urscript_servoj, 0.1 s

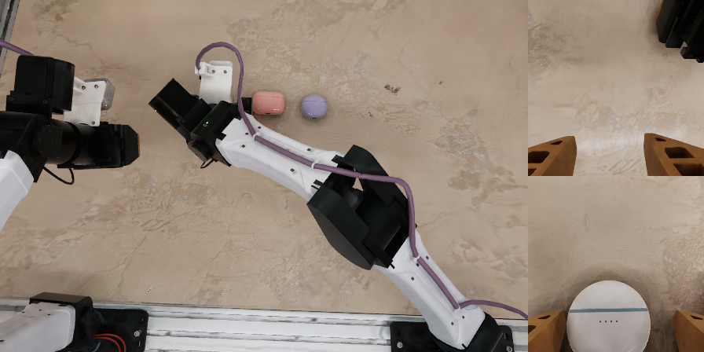R joints 54 145 117 -34 36 44, 421 107 14, 70 -4 -71, -2 -100 4, 68. L joints -3 74 57 -53 11 -9, 278 257 127, 32 -20 -93, 1 -98 21, 39. Camera 18 16 802, 31 0 -95, 4 -100 1
servoj([0.9409, 2.5341, 2.0418, -0.5889, 0.6262, 0.7737]) # right
rq_move(69) # right
servoj([-0.0568, 1.2883, 0.9884, -0.9252, 0.1883, -0.1588]) # left
rq_move(147) # left

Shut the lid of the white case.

servoj([0.9563, 2.4624, 2.0735, -0.6916, 0.6279, 0.7754]) # right
rq_move(68) # right
rq_move(146) # left
